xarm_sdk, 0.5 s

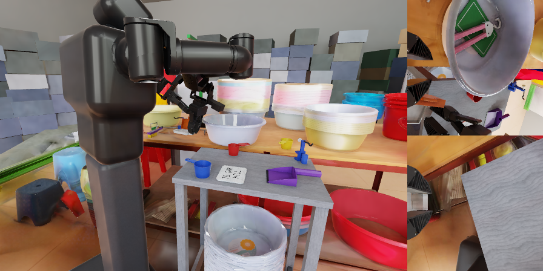R 382 24 98, -5 26 -97, -98 -18 0, 24. L 468 155 173, 23 -76 -60, -85 -46 26, 27. Camera -275 -706 360, 68 68 -28, 71 -71 0
right.set_servo_cartesian([382.3, 24.4, 98.4, -180.0, 15.1, -79.8])
right.set_gripper_position(214)
left.set_servo_cartesian([468.0, 155.2, 173.3, 156.7, -49.0, -43.5])
left.set_gripper_position(240)

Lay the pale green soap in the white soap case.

right.set_servo_cartesian([382.3, 24.4, 98.5, -180.0, 15.1, -79.9])
right.set_gripper_position(0)
left.set_servo_cartesian([482.0, 167.8, 154.7, 157.5, -46.0, -33.8])
left.set_gripper_position(363)
